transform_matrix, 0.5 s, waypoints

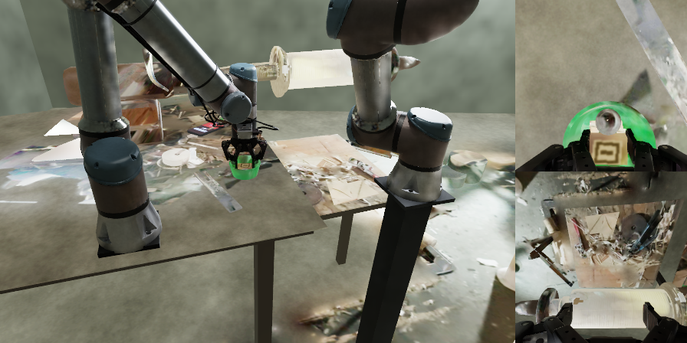R 372 -459 740, 50 -2 -86, 2 100 -1, 88. L 221 60 325, 0 0 -100, 20 98 0, 48. Camera -734 266 876, 84 -22 -50, -25 -97 0
right matrix: -0.863 0.021 0.504 0.372 0.013 1.000 -0.020 -0.459 -0.504 -0.010 -0.863 0.740; gripper: 0.088
left matrix: -0.979 0.202 -0.002 0.221 0.202 0.979 0.003 0.060 0.002 0.003 -1.000 0.325; gripper: 0.048

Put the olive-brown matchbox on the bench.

left matrix: -0.979 0.202 -0.002 0.221 0.202 0.979 0.004 0.061 0.003 0.003 -1.000 0.327
